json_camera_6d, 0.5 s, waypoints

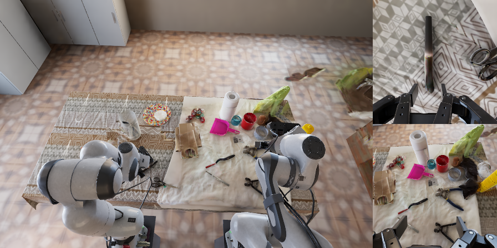R 376 101 944, 1 9 100, 100 7 -2, 88. L -286 297 1241, 0 54 84, 63 65 -42, 46. Camera 1229, 1 -54 -84
{"right": {"position": [0.376, 0.101, 0.944], "rotation": [0.076, -0.993, 0.086, 0.997, 0.075, -0.018], "gripper": 0.088}, "left": {"position": [-0.286, 0.297, 1.241], "rotation": [0.777, -0.527, 0.343, 0.629, 0.654, -0.421], "gripper": 0.046}}

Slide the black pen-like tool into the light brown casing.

{"right": {"position": [0.376, 0.101, 0.944], "rotation": [0.076, -0.993, 0.086, 0.997, 0.075, -0.018], "gripper": 0.088}, "left": {"position": [-0.285, 0.301, 1.248], "rotation": [0.775, -0.527, 0.349, 0.632, 0.649, -0.423], "gripper": 0.042}}
